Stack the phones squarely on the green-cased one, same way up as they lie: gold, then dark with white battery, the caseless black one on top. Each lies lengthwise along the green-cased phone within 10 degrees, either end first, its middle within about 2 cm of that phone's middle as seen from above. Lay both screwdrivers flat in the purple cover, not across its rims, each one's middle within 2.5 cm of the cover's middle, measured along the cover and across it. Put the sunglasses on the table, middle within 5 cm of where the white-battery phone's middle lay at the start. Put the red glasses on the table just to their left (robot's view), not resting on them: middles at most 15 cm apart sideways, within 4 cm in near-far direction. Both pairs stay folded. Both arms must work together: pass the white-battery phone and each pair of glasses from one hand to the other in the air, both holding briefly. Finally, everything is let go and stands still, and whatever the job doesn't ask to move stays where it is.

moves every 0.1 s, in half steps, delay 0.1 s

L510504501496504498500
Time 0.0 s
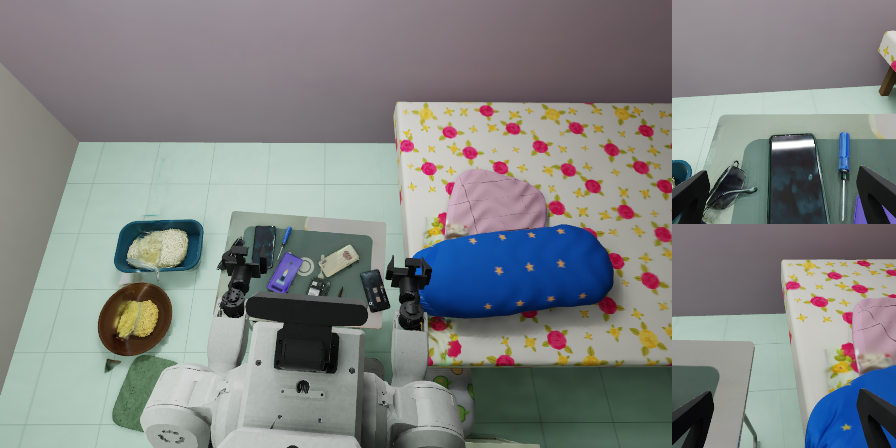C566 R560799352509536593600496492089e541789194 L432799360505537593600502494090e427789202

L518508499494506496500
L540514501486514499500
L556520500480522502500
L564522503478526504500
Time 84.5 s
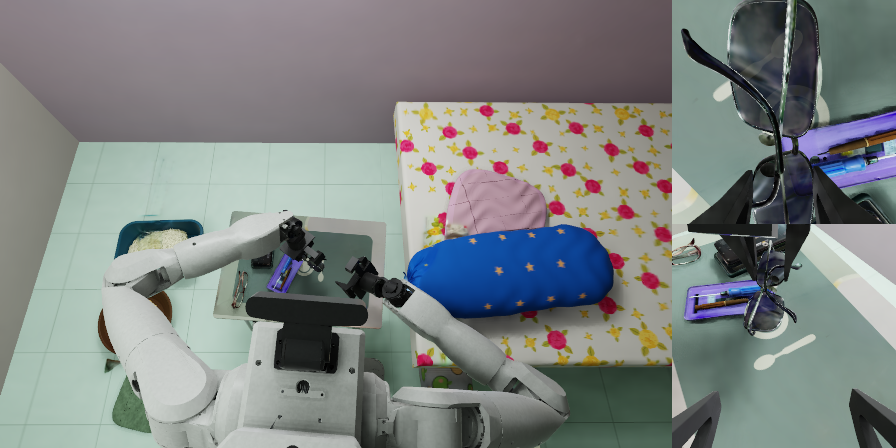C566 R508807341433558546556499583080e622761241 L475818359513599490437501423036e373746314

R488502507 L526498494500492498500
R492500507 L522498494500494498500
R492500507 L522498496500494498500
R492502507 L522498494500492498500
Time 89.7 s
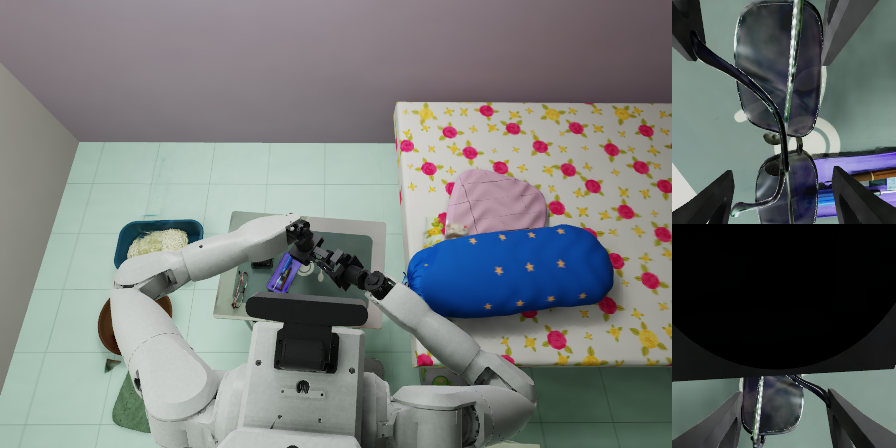C566 R498814350434557549559499581052e610772247 L482818358517598492445502416060e377750314

R514496493 L479504514
R524502476500502500500 L460508525500502500500
R533506461500502502500 L436510535500504500500
R528522444502506504500 L426510524500512502500
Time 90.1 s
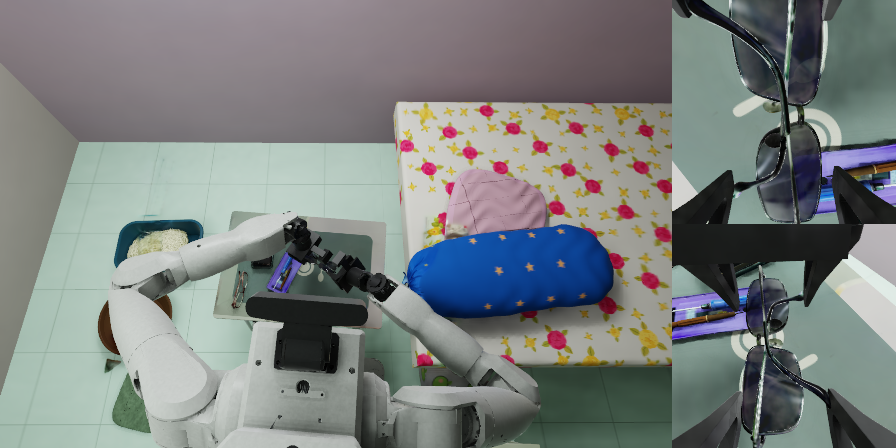C566 R500815347434557549559499581052e612771245 L478818359517598491443502418060e375749313

R523536436502510504500 L426510506500518504500
R509536439500506504500 L446506498500516502500
R501536440502506504500 L453502492500518502500
R502538442504510506500 L451502488500524502500
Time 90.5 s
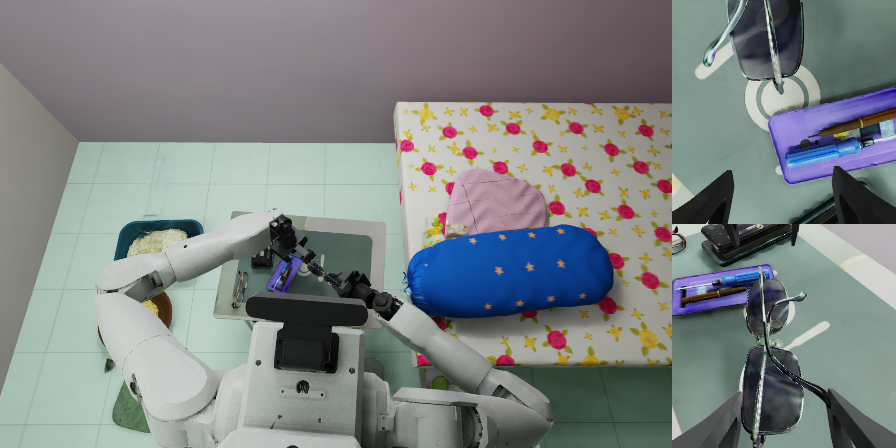C566 R504820337435554554563499577052e616768234 L467821360516598488434502425060e368746310

R501540434502510506500 L447502484500526502500
R501552430500508506500 L433504483502528502500
R501554436502508506500e487504441 L426504480502534502500
R501536460502506502500e487504459 L447502488500520502500
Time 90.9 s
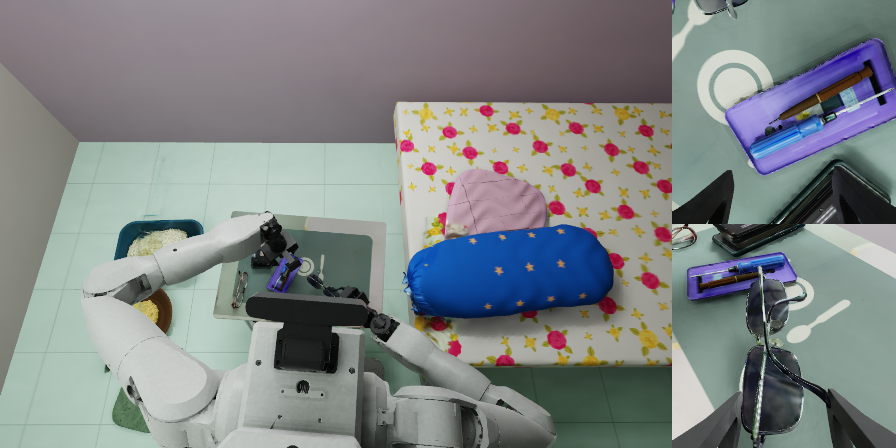C566 R503827326436548560568499573052e616767226 L457822356513598486419502441060e363742306

R500534474 L447502490500520502500e472490474
R500524494 L441502484502532502500e468486468
R502510506 L457504483502522502500
R500510504 L442512476498520502500
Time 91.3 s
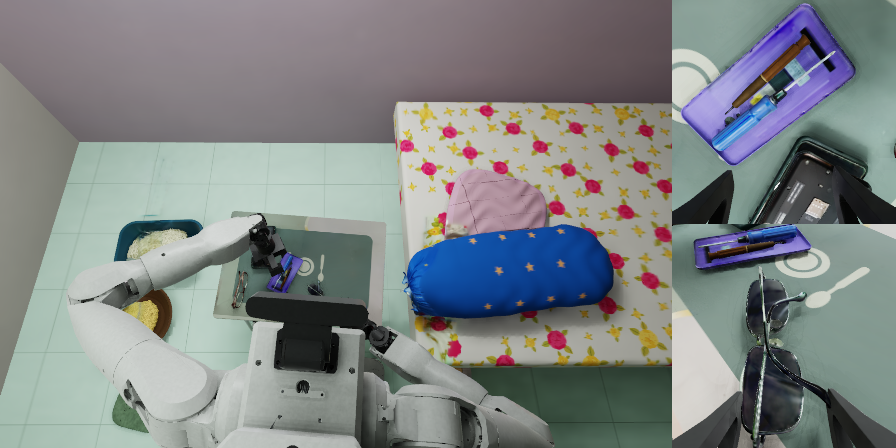C566 R503834321437549561569500572052e614768221 L447821354509598485409502458060e357739302

R502512502 L434510477500530502500
R500510502 L453504486500520502500
R500506502 L445502486500520502500
R500506504 L438504481502532500500
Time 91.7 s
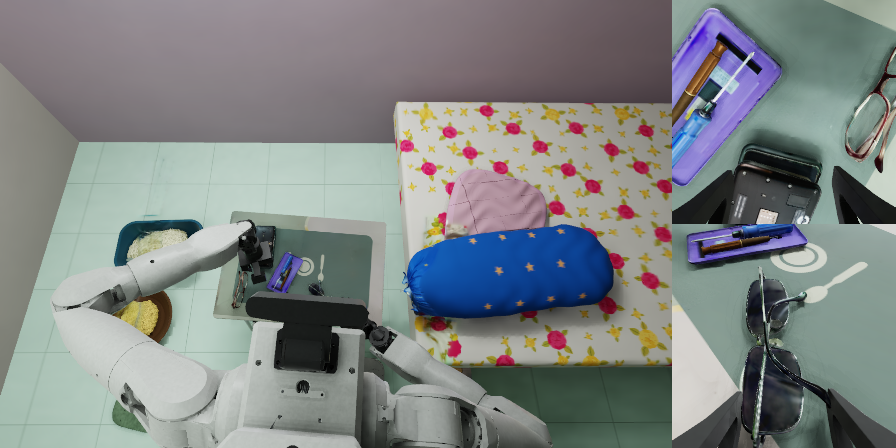C566 R504836321438548561570499572052e613769221 L436823350505599484403501474060e351735297

R500504502 L459502485502522500500
R500504502 L445504484500518504500
L441504482500528502500
R498500502502500502525 L449504484500524500500
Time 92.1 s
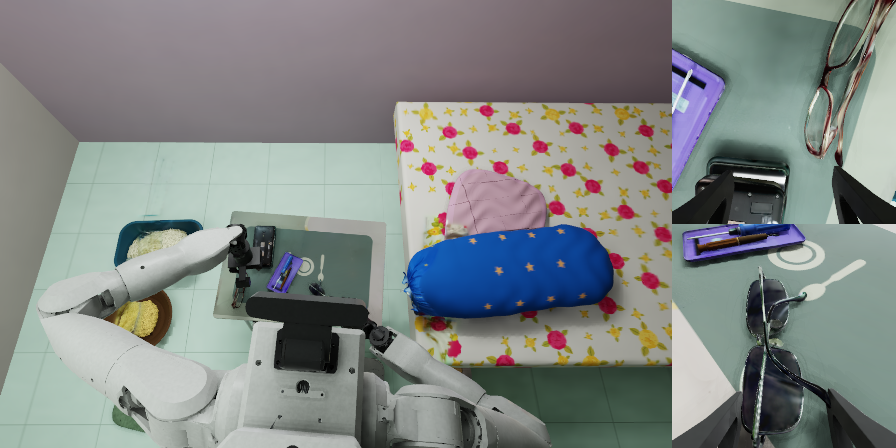C566 R504836322438548562570499571052e613769221 L428824347502599484400501493060e347732293

R498500502502500502525 L459502485500514502500
R500500500500500500515 L477502494500506502500
L494500496
R502498498
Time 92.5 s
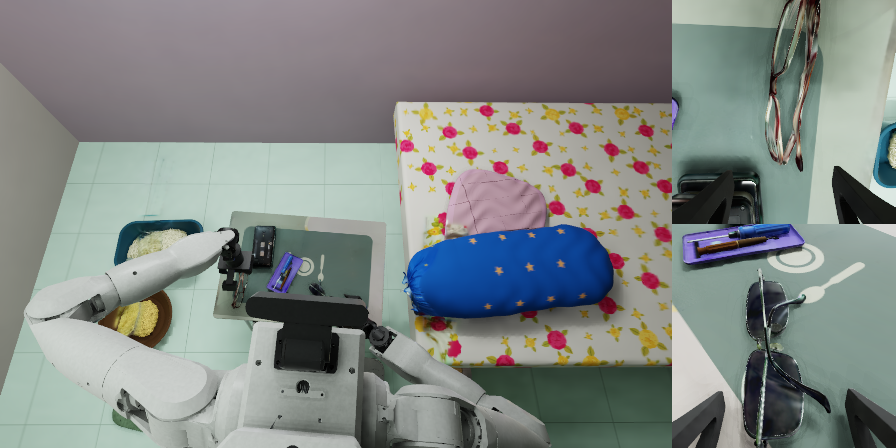C566 R504836322438547562570499571075e613769221 L420824345499599484400500503060e344729289

R506496496
R509490489
R517486485
R520474478
R520470478
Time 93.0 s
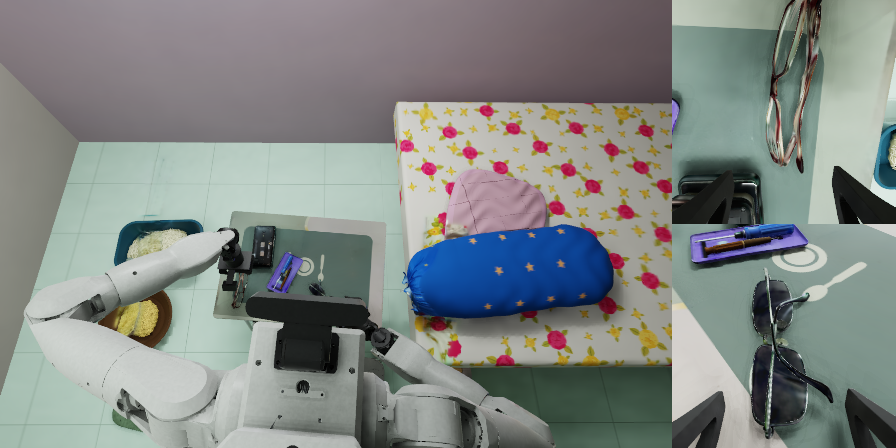C566 R505835319437548561569500572075e615767220 L421825345499599484400500503060e344729289

R517476489
R513480491
R511480491 Le499488508
R511480491 Le499488508
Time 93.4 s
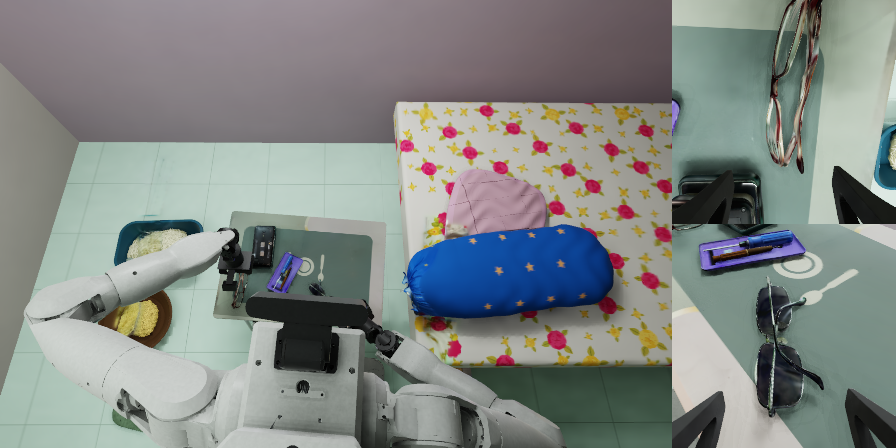C566 R507830317437547561569499572075e618763219 L421825344500599483400500503060e344729289

R511484491 L499494510
R512488493 L501490516
R508492493
R508490495e503494490 L497506492
